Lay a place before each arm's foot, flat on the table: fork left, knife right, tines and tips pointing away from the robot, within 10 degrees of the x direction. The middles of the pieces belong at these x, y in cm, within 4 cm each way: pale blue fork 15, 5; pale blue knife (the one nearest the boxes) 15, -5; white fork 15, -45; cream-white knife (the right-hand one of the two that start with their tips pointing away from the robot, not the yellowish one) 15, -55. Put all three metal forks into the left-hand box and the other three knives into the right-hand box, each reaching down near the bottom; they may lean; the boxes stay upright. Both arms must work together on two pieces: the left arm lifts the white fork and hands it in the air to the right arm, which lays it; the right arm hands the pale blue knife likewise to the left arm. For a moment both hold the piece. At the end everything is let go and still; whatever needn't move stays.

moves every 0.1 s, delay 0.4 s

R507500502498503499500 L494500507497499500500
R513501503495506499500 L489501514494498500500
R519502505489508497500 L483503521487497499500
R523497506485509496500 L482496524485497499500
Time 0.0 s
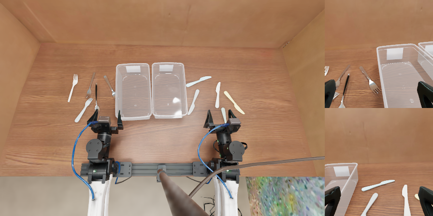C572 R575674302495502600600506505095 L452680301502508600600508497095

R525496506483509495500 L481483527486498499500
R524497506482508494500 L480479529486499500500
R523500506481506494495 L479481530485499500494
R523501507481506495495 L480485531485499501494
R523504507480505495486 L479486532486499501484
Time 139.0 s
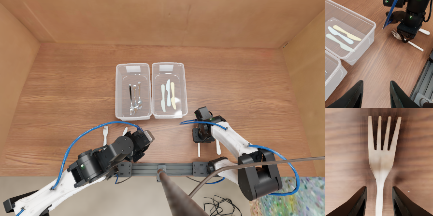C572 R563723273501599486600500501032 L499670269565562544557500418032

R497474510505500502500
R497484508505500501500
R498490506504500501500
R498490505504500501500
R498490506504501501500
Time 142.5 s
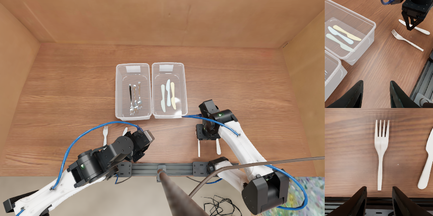C572 R562704277499600492600501501032 L499670269565562544557500418032

done
